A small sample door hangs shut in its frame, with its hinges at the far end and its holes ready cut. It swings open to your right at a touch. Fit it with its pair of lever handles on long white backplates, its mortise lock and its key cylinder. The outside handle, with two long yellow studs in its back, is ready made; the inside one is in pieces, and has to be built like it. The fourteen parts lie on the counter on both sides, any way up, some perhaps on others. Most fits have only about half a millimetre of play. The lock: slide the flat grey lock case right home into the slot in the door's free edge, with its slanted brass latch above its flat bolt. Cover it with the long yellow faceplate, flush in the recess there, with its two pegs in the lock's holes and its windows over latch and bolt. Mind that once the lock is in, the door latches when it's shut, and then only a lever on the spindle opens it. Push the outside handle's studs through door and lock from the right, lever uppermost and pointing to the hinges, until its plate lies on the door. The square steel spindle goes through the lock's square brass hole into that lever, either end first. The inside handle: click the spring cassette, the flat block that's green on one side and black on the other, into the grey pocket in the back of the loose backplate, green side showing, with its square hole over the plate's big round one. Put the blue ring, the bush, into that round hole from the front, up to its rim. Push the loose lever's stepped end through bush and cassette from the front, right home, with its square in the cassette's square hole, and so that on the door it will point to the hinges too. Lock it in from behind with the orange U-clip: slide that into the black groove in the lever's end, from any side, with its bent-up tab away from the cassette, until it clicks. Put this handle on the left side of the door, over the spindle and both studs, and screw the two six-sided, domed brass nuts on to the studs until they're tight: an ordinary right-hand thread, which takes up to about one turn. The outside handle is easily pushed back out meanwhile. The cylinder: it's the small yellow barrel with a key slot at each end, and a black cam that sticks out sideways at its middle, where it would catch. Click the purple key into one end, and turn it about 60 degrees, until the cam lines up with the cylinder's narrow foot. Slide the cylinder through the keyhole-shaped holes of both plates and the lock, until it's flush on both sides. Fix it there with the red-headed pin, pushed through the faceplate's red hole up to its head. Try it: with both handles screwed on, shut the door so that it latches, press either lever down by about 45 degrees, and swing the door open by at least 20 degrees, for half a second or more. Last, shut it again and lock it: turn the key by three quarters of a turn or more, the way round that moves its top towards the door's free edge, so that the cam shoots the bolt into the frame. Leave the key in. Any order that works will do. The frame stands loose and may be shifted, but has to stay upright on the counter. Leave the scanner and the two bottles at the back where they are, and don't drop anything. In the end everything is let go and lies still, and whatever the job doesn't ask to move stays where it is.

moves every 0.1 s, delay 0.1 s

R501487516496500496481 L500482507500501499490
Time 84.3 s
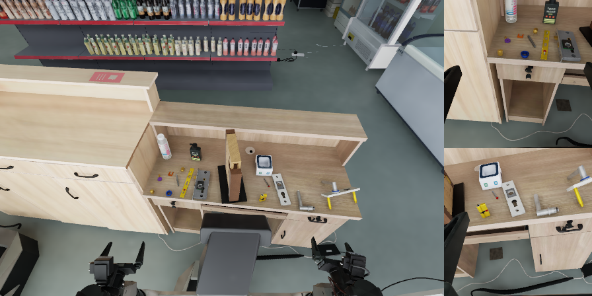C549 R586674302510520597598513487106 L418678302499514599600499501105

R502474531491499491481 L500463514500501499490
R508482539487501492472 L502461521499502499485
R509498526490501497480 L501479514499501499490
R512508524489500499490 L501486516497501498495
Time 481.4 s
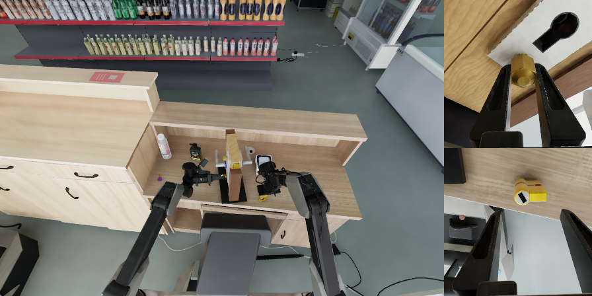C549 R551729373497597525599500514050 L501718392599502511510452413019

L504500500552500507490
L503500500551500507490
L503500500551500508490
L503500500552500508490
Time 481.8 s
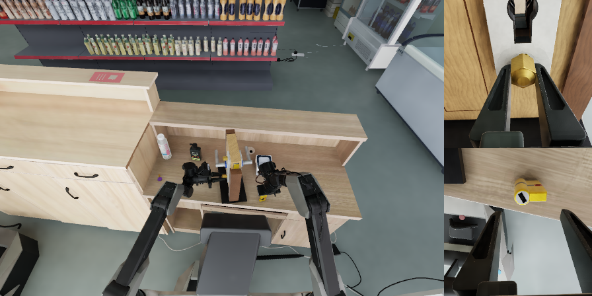C549 R551729373497597525599500514050 L501719392599502511510531405019

L503499500551500507490
L503500500551500507490
L503500500552500507490
L502500499552500507490
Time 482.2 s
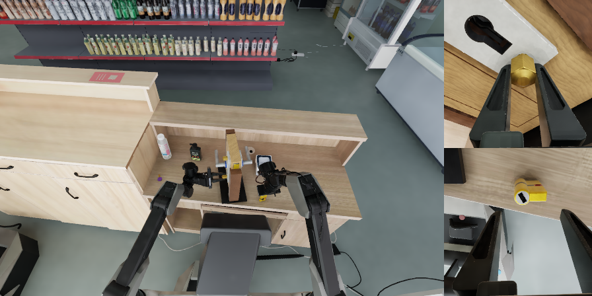C549 R551729373497597525599500514050 L501719392599501511504590456019

L502500499552500507490
L502500499551500508490
L504500500542500506490
L505500500533501505490
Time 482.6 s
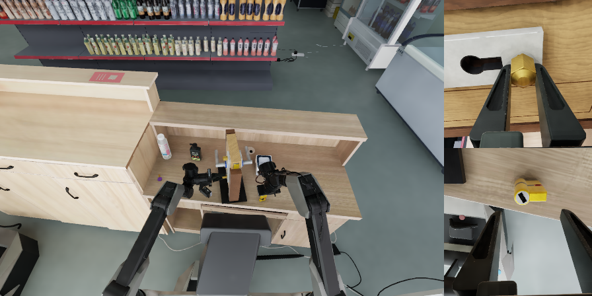C549 R551729373497597525599500514050 L502719393599501511496597525019

L505501500531501505490
L504500500530500504490
L503500500531500504490
L503501499531500504490
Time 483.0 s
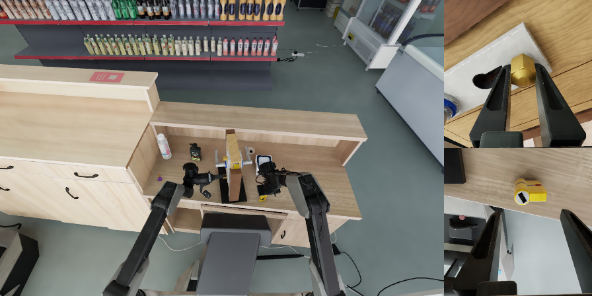C549 R551729373497597525599500514050 L502719393599501510493578562019

L503501499531500504490
L503501500531500505490
L502501500517500503490
L502501500503500500490
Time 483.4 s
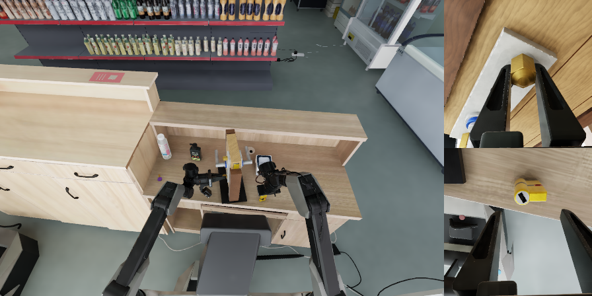C549 R551729373497597525599500514050 L502719393599501511490548587019

L503500500
L503501500
L500500500
hold
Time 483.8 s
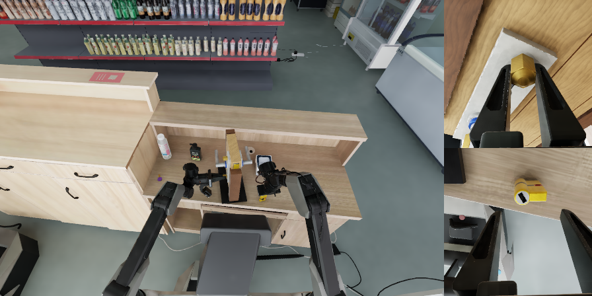C549 R551729373497597525599500514050 L502719393599501510490548587019

hold
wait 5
L500500500500500500514
L500500500500500500513
L500501500500500500510
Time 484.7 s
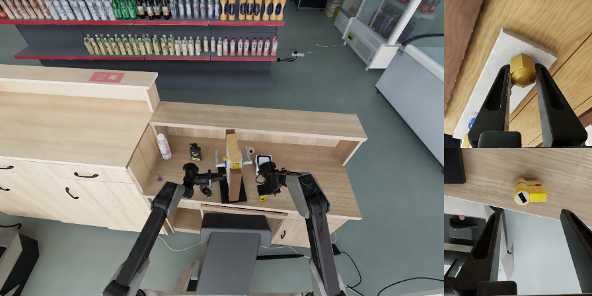C549 R551729373497597525599500514050 L502718393599501511490548587030

L500503499
L500502499
L500502499
L500502499477501497500
L500502499455500494500
L500500500451500493500
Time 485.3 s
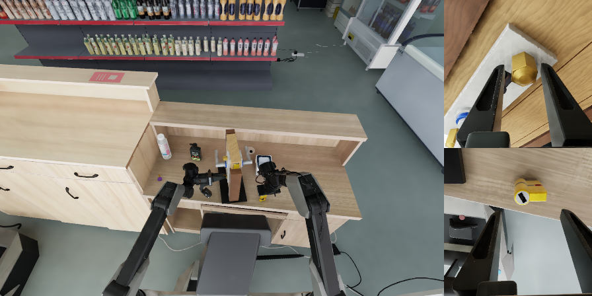C549 R551729373497597525599500514050 L502719393599501511493581558030

L500499500450500493500
L500500500450500493500
L500499500451500493500
L500498500451499493500
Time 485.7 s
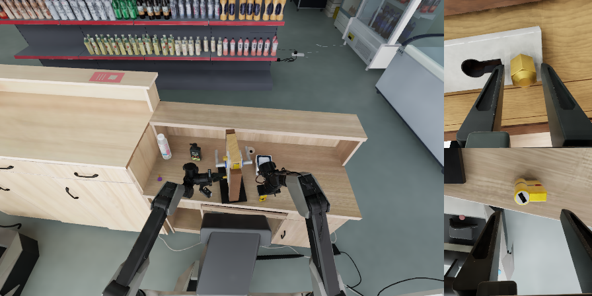C549 R551729373497597525599500514050 L502719393599501511500600493030

L500499500451499493500
L500498500451500493500
L500500500450500493500
L500500501450500493500
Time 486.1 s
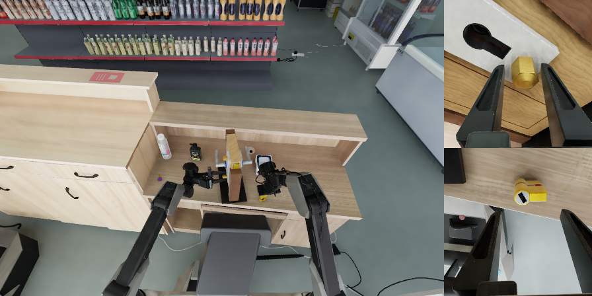C549 R551729373497597525599500514050 L502718392599501511509558419030

L499500501451500493500
L499500500451500493500
L499500500450500493500
L499500501450500493500
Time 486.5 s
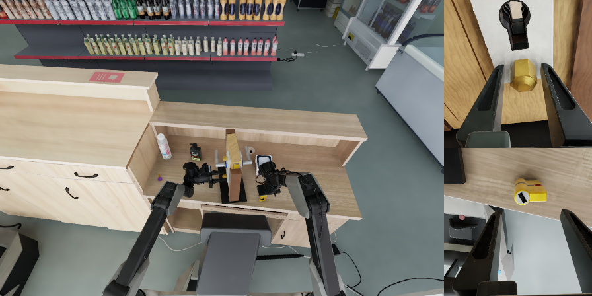C549 R551729373497597525599500514050 L502717392599501511511484402030

L499501501451499494500
L499501500473500497470
L499500500494500499470
L499499500500500500482
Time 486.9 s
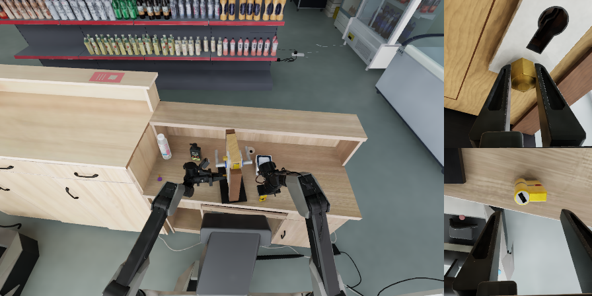C549 R551729373497597525599500514050 L502718393599501511511451413019

L499500500500500500482
L499500500500500500482
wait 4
L500499500514501502490
L500500500528501504490
L500499499531501504490
